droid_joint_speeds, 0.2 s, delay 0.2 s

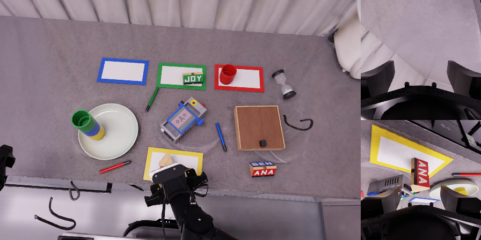R joints 66 86 -57 -39 38 66, 236 2 101, 58 29 -76, -43 90 2, 70. L joints 29 50 -46 -1 41 -35, 230 423 190, 67 35 -65, -71 54 -44, 79. Camera 152 -26 762, 35 1 -94, 5 -100 1

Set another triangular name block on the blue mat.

[0.01, 0.01, -0.01, -0.02, 0.00, 0.03, 0.18, 0.00, 0.00, 0.00, 0.00, 0.00, 0.00, 0.07]
